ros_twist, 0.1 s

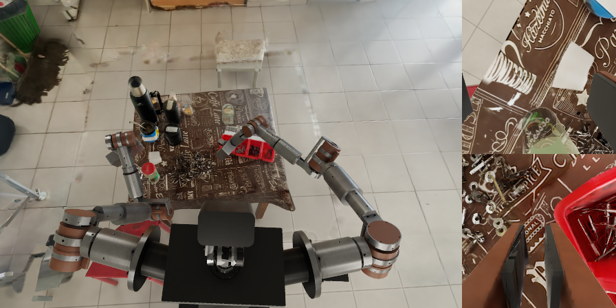R 533 39 69, 11 39 -91, 82 -56 -14, 11. L 457 457 130, 27 3 -96, 61 -78 14, 72. Camera -128 -4 1332, 46 0 -89, 3 -100 2

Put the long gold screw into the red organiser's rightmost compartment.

right_twist: {linear: {x: -0.015, y: 0.107, z: -0.020}, angular: {x: 0.23, y: -0.31, z: 0.67}}
right_gripper: {position: 0.010}
left_twist: {linear: {x: 0.000, y: 0.000, z: 0.000}, angular: {x: 0.00, y: 0.00, z: 0.00}}
left_gripper: {position: 0.072}
